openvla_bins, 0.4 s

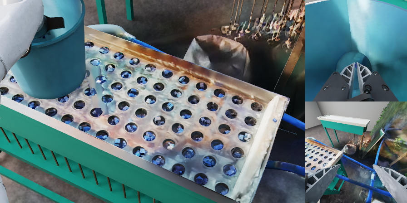R 483 54 739, 8 -28 96, 100 3 -8, 82. L -298 -180 1036, -8 6 100, 99 -11 9, 5. Camera 865, -2 -61 -79

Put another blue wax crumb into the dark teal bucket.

128 128 128 128 128 128 253 126 134 135 123 127 126 0
